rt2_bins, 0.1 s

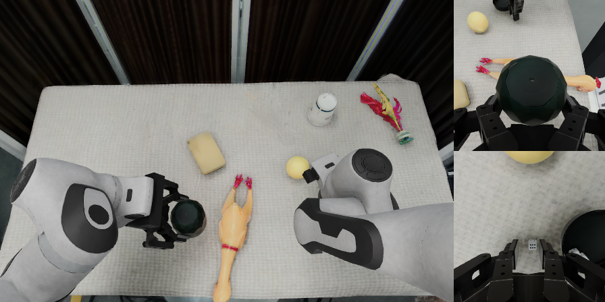R 454 -191 22, 0 1 -100, 56 -83 -1, 27. L 349 138 173, 8 -61 -79, -99 -13 0, 69. Camera 216 24 886, 39 6 -92, 14 -99 0

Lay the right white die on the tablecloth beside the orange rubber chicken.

0 128 128 128 128 128 128 174 128 128 128 128 128 128 167
